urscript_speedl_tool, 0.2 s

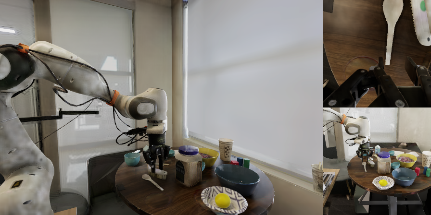R -20 309 665, 0 100 0, 74 0 67, 40. Camera 390, 0 6 100, 100 0 0

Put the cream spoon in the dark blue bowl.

speedl(in_tool([-0.001, 0.003, -0.003, 0.01, -0.01, 0.00]), a=5)
rq_move(140)
